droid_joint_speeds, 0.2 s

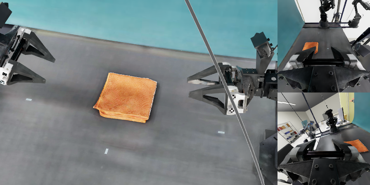R joints 8 -55 70 -3 -13 24, -42 -190 287, -14 99 -2, 92 12 -36, 66. L joints 1 -50 67 -3 -9 3, 1 176 233, 0 -93 -37, -100 0 0, 64. Camera -748 -206 1027, 66 13 -74, 20 -98 0

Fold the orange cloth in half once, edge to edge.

[0.00, 0.00, 0.00, 0.00, 0.00, 0.00, 0.00, 0.01, 0.53, -0.43, 0.58, 0.57, -0.43, 0.12]
